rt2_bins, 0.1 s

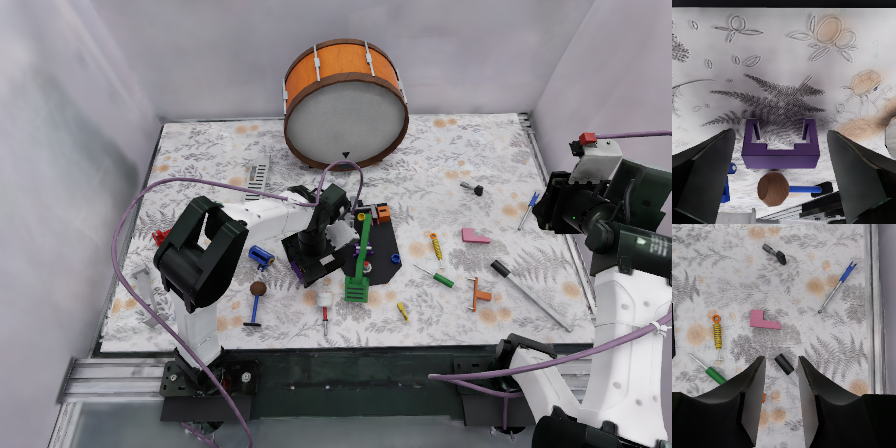R 256 -355 261, 82 1 -57, 1 -100 0, 25. L 242 123 18, -1 3 -100, -86 -51 0, 76. Camera -126 23 853, 51 2 -86, 0 -100 -2

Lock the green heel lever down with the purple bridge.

0 128 128 128 128 128 128 183 127 129 127 129 129 128 152
